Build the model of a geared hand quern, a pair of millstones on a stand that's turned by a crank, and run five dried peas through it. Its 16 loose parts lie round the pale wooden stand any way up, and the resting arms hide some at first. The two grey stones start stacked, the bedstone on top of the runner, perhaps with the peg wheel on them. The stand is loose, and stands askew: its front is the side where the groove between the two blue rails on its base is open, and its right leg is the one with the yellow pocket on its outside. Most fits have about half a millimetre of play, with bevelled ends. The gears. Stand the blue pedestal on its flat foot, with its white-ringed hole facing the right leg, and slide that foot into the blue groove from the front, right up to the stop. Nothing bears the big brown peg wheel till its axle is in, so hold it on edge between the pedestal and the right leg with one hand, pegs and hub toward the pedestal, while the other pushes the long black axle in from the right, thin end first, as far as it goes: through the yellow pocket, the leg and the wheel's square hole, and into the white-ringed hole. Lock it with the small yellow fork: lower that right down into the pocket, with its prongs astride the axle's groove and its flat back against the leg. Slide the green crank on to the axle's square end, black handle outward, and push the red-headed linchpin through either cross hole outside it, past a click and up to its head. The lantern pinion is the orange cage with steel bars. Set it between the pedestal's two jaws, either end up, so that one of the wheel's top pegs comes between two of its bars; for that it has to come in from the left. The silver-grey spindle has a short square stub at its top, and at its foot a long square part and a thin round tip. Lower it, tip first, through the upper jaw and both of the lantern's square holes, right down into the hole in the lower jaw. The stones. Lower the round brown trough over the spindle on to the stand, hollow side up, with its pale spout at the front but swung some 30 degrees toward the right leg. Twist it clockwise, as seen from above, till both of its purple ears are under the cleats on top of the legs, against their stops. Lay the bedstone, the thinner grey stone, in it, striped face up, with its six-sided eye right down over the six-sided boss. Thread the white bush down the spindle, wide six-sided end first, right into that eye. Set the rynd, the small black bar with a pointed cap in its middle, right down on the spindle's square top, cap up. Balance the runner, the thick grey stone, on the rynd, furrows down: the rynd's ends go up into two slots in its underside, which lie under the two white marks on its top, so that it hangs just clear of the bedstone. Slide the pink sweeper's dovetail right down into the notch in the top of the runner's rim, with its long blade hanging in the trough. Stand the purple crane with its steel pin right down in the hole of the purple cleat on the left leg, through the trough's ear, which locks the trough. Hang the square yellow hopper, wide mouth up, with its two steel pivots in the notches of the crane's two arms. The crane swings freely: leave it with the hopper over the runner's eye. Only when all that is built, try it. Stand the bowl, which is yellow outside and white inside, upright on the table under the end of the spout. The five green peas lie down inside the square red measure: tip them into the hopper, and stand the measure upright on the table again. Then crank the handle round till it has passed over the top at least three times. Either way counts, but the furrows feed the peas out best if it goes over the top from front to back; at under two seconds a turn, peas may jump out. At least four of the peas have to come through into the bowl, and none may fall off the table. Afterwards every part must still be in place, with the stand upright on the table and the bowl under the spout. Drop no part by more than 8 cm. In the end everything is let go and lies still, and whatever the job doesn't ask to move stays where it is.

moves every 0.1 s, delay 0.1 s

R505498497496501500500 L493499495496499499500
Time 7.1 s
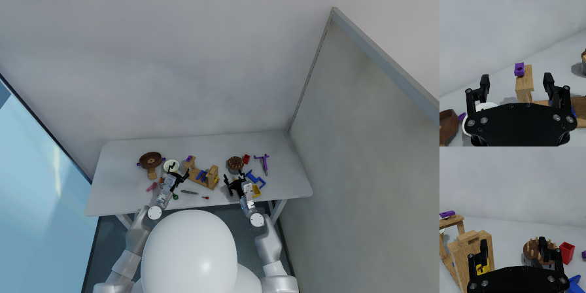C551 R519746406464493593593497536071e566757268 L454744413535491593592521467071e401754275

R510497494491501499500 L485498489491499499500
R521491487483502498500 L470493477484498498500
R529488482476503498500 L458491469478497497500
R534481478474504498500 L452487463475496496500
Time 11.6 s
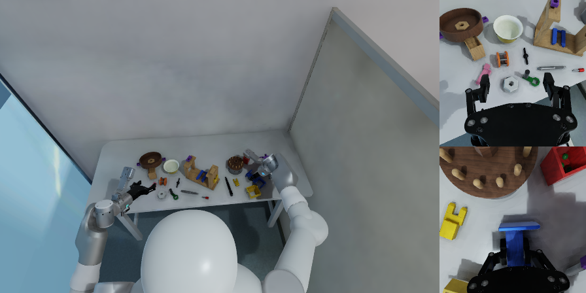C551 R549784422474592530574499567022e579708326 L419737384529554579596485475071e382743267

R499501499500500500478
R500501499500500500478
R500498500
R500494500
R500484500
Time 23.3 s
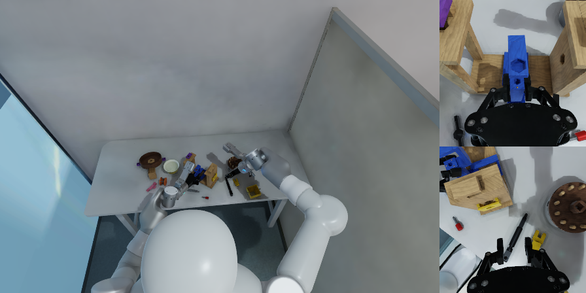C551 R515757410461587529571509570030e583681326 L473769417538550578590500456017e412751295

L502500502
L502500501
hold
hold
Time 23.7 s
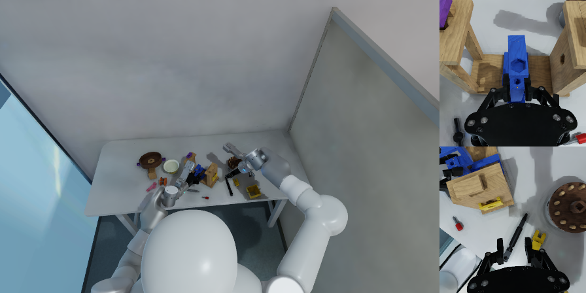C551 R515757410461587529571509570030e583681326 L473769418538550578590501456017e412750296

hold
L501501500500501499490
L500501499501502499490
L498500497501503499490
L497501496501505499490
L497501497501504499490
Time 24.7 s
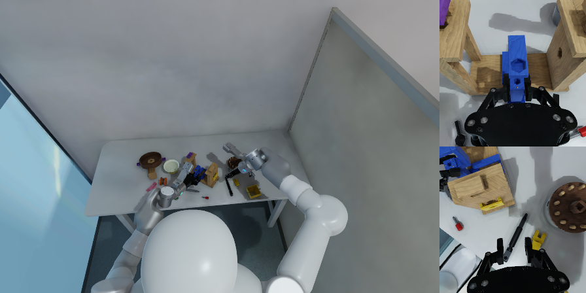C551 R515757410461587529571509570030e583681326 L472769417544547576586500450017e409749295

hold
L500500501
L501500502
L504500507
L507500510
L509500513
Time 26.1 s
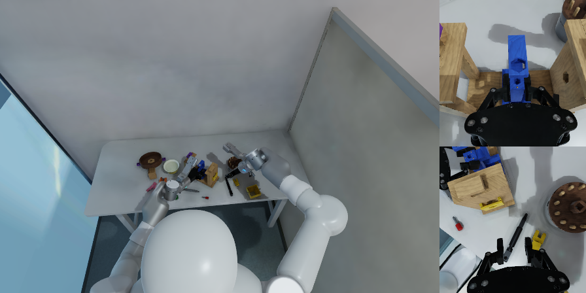C551 R515757410461587529571509570030e583681326 L477769426544547576586500450017e414746303

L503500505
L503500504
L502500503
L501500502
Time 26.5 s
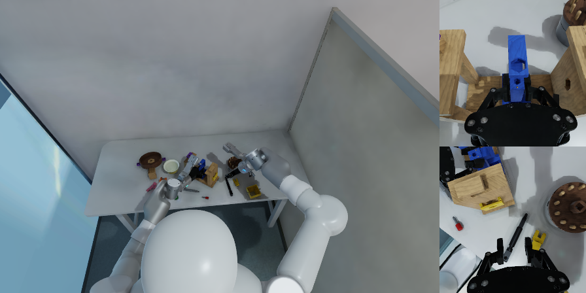C551 R515757410461587529571509570030e583681326 L478769427545547576586500450017e415746304

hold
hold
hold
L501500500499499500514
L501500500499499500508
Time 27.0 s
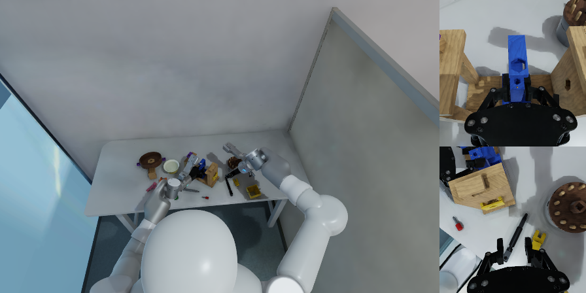C551 R515757410461587529571509570030e583681326 L478769428544547576587500450017e416745305

L501500500500500500506
hold
hold
hold
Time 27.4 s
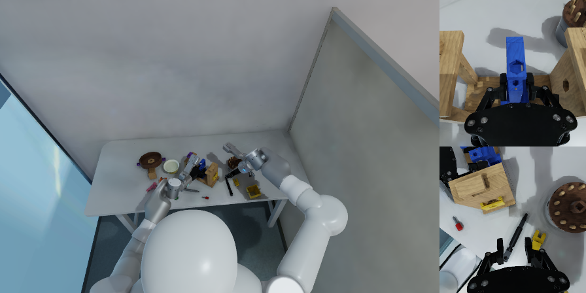C551 R515756410460587530571509570030e583682326 L479769427544547576587500450025e416746304

R504502507503500502500 L497499498
R509504514505500503500 L496497495
R518509521507501504506 L494494492
R521510527510502505506 L493493489
R522511526510502505500 L493494489
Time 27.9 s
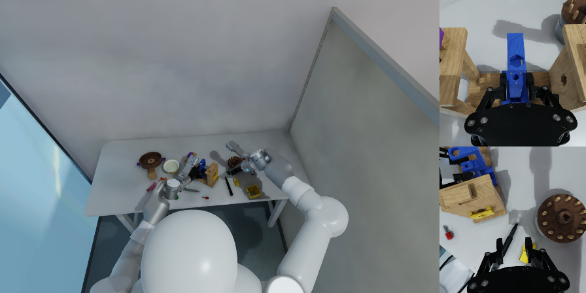C551 R520758420454579541571505571035e585685325 L476766424544547576587500450025e414746303

R520511523508501505500 L495495492
R518510520507501504500 L496497495
R515509516506502503500 L497497496
R512507512504501503500 L498498496
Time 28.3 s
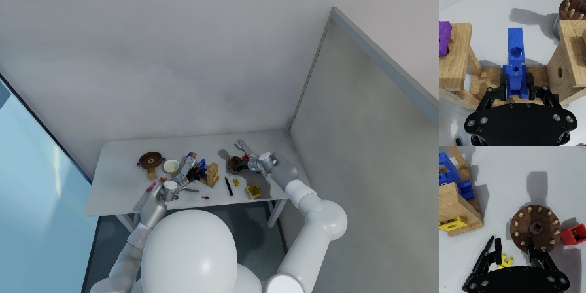C551 R526761428450571549571502570035e585689325 L475765422544547576587500450025e412747301

R510505511503501502500 L499498497
R508504509503501502500 L499499498
R504503506
R506504506502500501500
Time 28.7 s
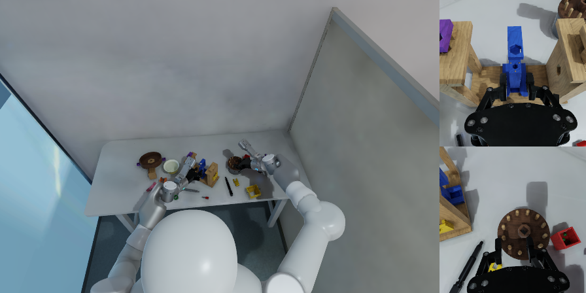C551 R528762431448569551572501570035e585691325 L475765421544547576587500450025e411748300

R505502507503500501500e500509500
R505504505502501501500
R505503505502501502500
R505502505
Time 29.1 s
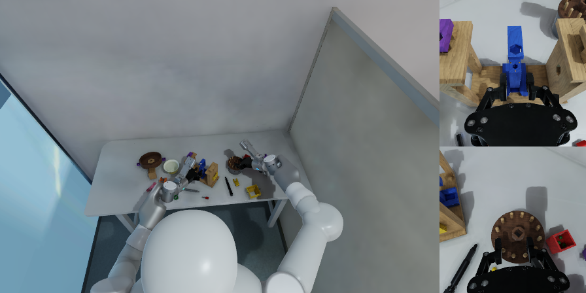C551 R530763434447565555572500570035e584694325 L475765421544547576587500450025e411748300

R504502502
hold
hold
hold
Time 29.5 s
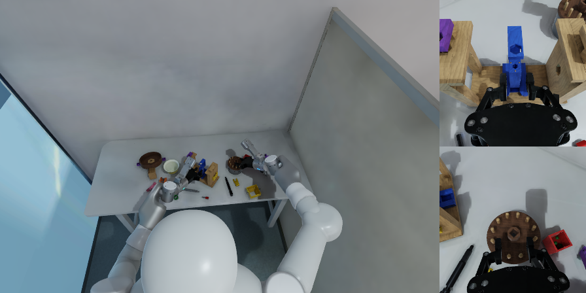C551 R530763435447565555572500570035e583695326 L475765421544547576587500450025e411748300

R499503502
R497505504
R493509507
R492512509
R492511508
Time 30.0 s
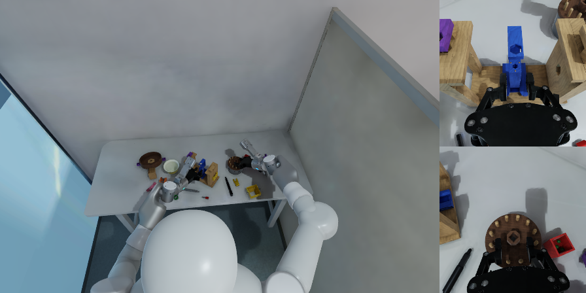C551 R527767438447565555572499570035e580696328 L475765421544547576587500450025e411748300

R494509507
R496506505
R498504503
R499502501500500500465
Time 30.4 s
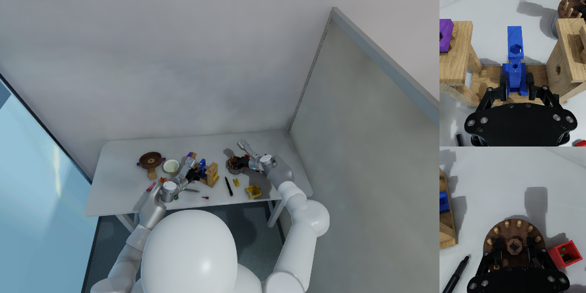C551 R526769439447565555572499570035e576698330 L475765421544547576587500450025e411748300

R500501500500500500465
R500500500500500500477
R500500500500500500481
R500500500500500500481
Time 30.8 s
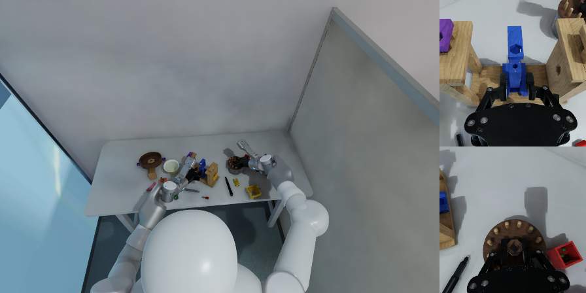C551 R526769439447565555572499570020e576698330 L475765421544547576587500450025e411748300

R500500500500500500481
R500497500
R500494500
R500484500
R500475501
R500475502
R500480501
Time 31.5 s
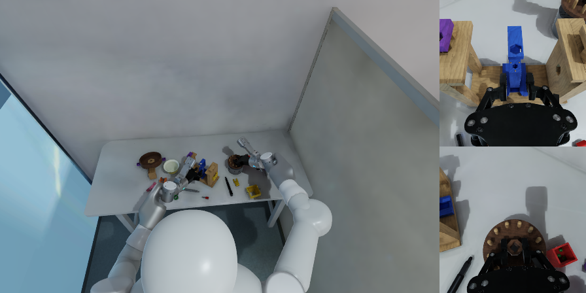C551 R525762439447565554571500570020e578695329 L475765421544547576587500450025e411748300

R501489501
R500494501
hold
R500498500
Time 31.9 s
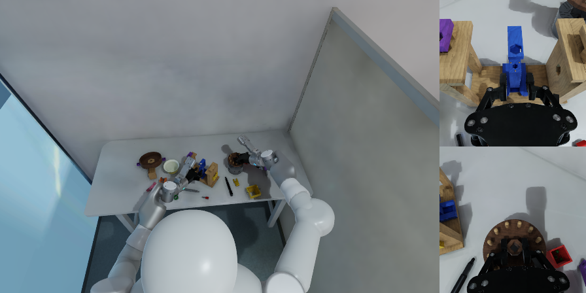C551 R525760439447565554571499570020e579694329 L475765421544547576587500450025e411748300

R501498501
R501498501
hold
hold
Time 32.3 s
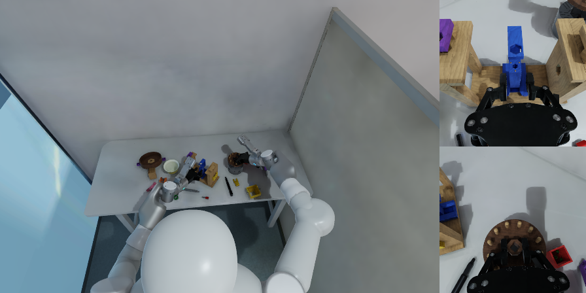C551 R525759439447565554571499570020e579693329 L475765421544547576587500450025e411748299

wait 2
R498497493498498498490 L502497492504501502495
R496495485496495495490 L504494484508502505495
R491489470493488491490 L512493470516505509500
R488486457490483487490 L519490460522507511500
